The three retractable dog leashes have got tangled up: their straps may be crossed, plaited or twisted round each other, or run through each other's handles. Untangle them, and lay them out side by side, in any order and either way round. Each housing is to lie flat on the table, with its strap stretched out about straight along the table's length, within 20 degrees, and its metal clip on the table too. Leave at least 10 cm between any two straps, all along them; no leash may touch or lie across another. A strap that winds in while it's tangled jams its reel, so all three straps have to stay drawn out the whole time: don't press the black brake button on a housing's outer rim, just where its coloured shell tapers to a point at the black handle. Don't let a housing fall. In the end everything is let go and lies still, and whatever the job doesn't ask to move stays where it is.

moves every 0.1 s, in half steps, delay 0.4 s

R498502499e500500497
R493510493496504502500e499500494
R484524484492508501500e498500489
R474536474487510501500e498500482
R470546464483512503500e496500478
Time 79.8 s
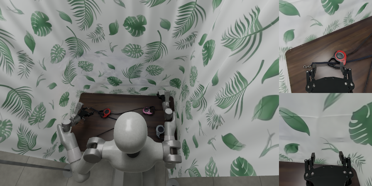C560 R562800430493526596600497508071e565796286 L399800383537557574589500455071e406783265

R463552452479512502500e497500473
R459558441477512498500e497500470
R457558430475512497500e496498468
R454560420473512496500e496498468
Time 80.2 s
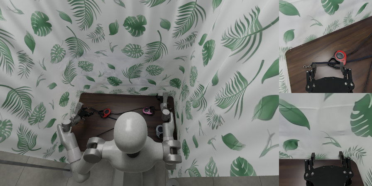C560 R559807425501534594600498500071e565796283 L399800383537557574589500455071e406783265

R454554416475510494500e496498468
R456548414474506491500e496496468
R462540416477504491500e497496470
R466532424479502492500e497496473
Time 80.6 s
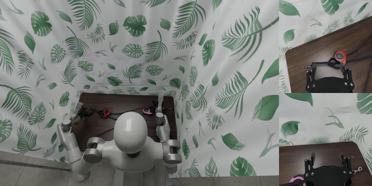C560 R553817413510548587599496491071e564796278 L399800383537557574589500455071e406783265

R473524434481500492500e498496479
R480514452487500493500e499498484
R487508471492500497500e500498490
R494502488e499500494
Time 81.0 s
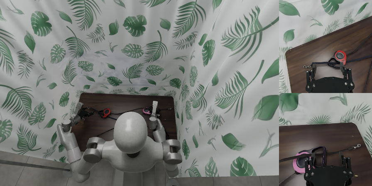C560 R545827396518562576598488486071e564796273 L399800383537557574589500455071e406783265

hold
hold
hold
hold
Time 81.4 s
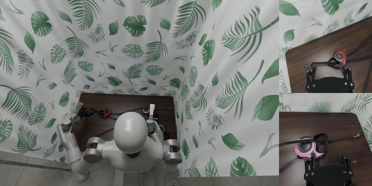C560 R542830388521567571598483487071e563795270 L399800383537557574589500455071e406783265

R500500500500500500460 L504506501498510506460
R500500500500500500460 L508512499498518513460
R500500500500500500468 L513520499495528524465
R500500500500500500487 L517528497495536528484e426440504
Re515498506 L517528497494542530494e417426510
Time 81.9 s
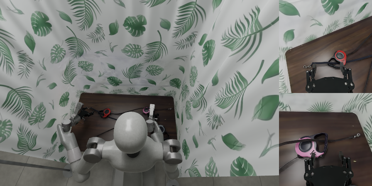C560 R542830388521567571598483487066e563795270 L400801383537557573589501454065e405782266

Re517498507 L513534492491542533500
R502498504 L515530496491542533500
L517526497492542531500e439430537
L516522499494542533500e439420540
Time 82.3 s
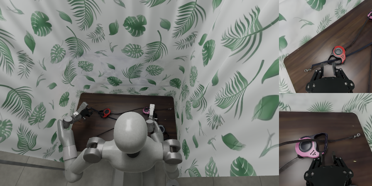C560 R541830387521568570598483487029e564795270 L403805383543567561572515433025e393773268

L511528495493542534500
R500504510497506498500 L512526497494542533500
R501508523493514495500 L513522499494542533500
R497508532495516497500 L513522499492542531500e466418564
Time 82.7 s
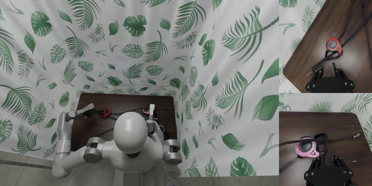C560 R542829388521567571598483487029e564795271 L406809383542578547548525416025e382762274

R498510533495514497500e467508550 L512520501494542533500e476434564
R502514528497510498500e489504543 L506520499496540534500
R505514528498506499500 L516518502495542531500
R508520520 L523516506496542529500
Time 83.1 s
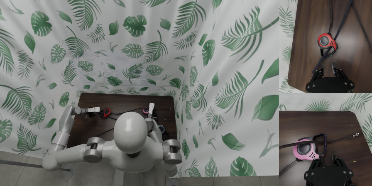C560 R542831390527569567596480482029e560796275 L409815382535589531513528405025e375750284

R509522519 L524516507497542528500e516524550
R510522517 L524518505495542528500e513516551
R513522517 L519520504494542530500
R510512510501500498471 L523520506496540527500
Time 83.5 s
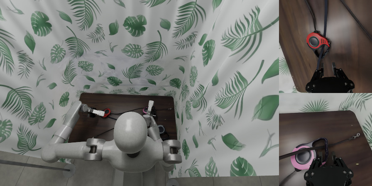C560 R543834395532570564595478476029e556797282 L410820381518597518477522405025e374747295

R506506502501500498471e516498509 L519520504496536527500
R501502498500500500483e514498508 L513512502498528520500
R502500501498500499489 L512506504498520513500
R502500501498500499489 L506504502500510507500
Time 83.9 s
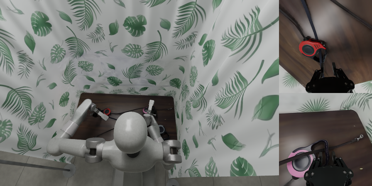C560 R544838399532570564595478476023e558797285 L414825381502599511446510416025e377751305

R501500498500500500489
hold
hold
hold
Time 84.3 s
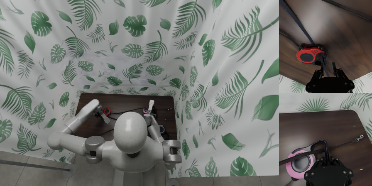C560 R545838399533570564594478476012e559797286 L416828382491599509432500427025e378748312

hold
L498508503505500506500
L494518505512498514500
L499530502516500519500
L500534500518502520500e506504509
L504536498516502516500e506502512
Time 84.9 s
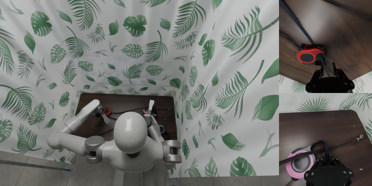C560 R545838399533570564594478476012e560797286 L415828383487598512431500427025e378748313

L499530502514500518500
L502530501507500510500
L502532497502502504500
L494530501
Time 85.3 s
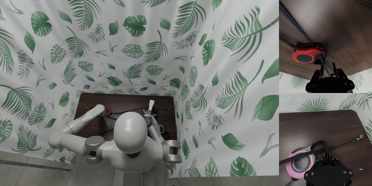C560 R545838399533570564594478476012e560797286 L414834384474593525432500427025e379750314

L498532499
L497532500e505498513
L497530500e504496515
L495514504
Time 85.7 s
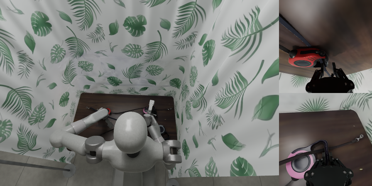C560 R545838399533570564594478476012e560797285 L414839385469590529432500427025e381751315

L500506500
L500504497498500499475
L501504498498500499475
L500502497499498502486
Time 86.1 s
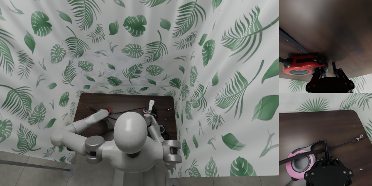C560 R545838399533570564594478476012e560797285 L413844385469590529432500427025e381752317

L497502498499498502488
L498502499498500499488
L498502499498500499488
hold
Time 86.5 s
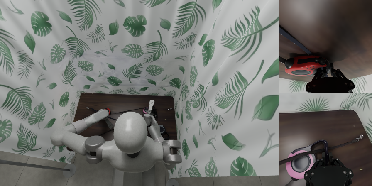C560 R545838399533570564594478476012e560797285 L413844385469591529431500427013e382752317

hold
hold
hold
hold
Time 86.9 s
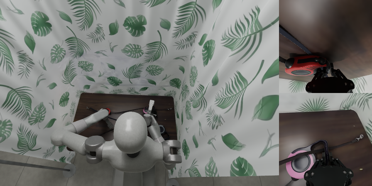C560 R545838399533570564594478476012e560797286 L413845385470591529432500427013e381751317

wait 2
R498488503499496492490 L496496495493498493490
R495476504498492482490 L493490493484498484490
R490466507499488477490 L489482495481498479490
R487462508497486476490 L486476500480496476490
R484468508498488482490 L485474504480496473490
R479476509501490488490 L485472507480496473490
R480486508502492494490 L477476501485496480490
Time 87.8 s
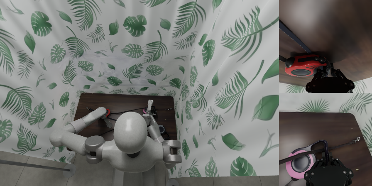C560 R545836399536568564593469480012e560797287 L413844383477595520432499427013e380750316

R481492506501494496490 L467480494488496482490e489472495
R484496506 L456486483492494487490e484468484
R482496504501496498490 L442490481498494496490
R482496504 L443494474498496496490
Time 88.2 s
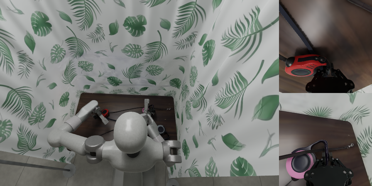C560 R541831400539564566590459487012e559797290 L410841381495600503434499425013e378746315

R482498504502496497490 L443496469496496495490
R483496507 L443496469496494495490
R484498506501496498490 L443496469497494493490
R482496504 L443496469498494496490
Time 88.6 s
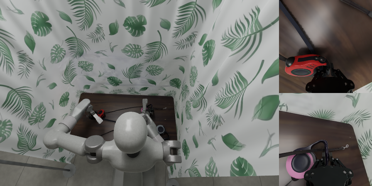C560 R538830400538563568590457490012e558797291 L401839377503600497436500423013e376741311

R482498504501496498490 L442496471498494496490
R481496506501496498490 L455498477498496496490
R483498507501496498490 L460498481
R482498504501496498490 L468496482500498497490
